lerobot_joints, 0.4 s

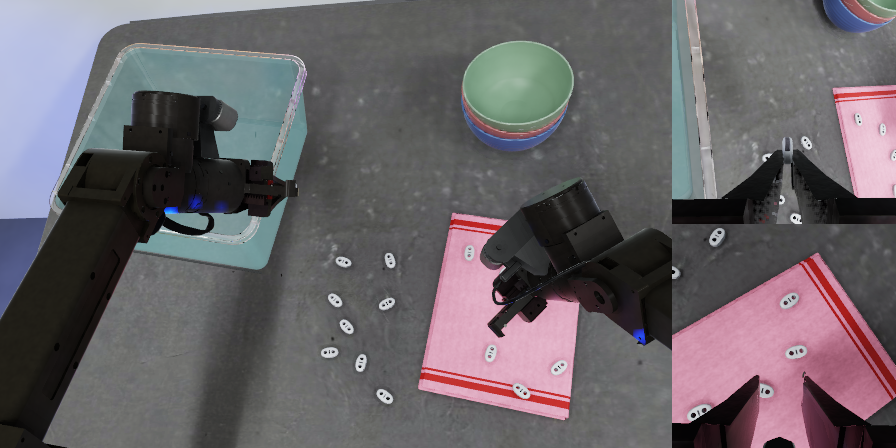R joints 33 91 63 -31 -2 -15, 329 -90 102, 39 31 -87, 72 -69 7, 25. L joints -6 92 84 -49 24 -1, 395 186 197, 43 -47 -77, -31 -88 36, 5. Camera 2 -7 844, 47 17 -87, 7 -99 -15
{"right_j1.pos": 32.7, "right_j2.pos": 90.9, "right_j3.pos": 62.7, "right_j4.pos": -30.8, "right_j5.pos": -1.7, "right_j6.pos": -14.6, "right_grip.pos": 29, "left_j1.pos": -6.5, "left_j2.pos": 91.5, "left_j3.pos": 84.3, "left_j4.pos": -49.0, "left_j5.pos": 23.9, "left_j6.pos": -0.6, "left_grip.pos": 6}

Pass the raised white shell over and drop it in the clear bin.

{"right_j1.pos": 26.6, "right_j2.pos": 107.3, "right_j3.pos": 82.4, "right_j4.pos": -57.2, "right_j5.pos": 2.2, "right_j6.pos": 18.6, "right_grip.pos": 30, "left_j1.pos": 5.9, "left_j2.pos": 104.8, "left_j3.pos": 96.8, "left_j4.pos": -55.8, "left_j5.pos": 14.7, "left_j6.pos": 12.8, "left_grip.pos": 0}
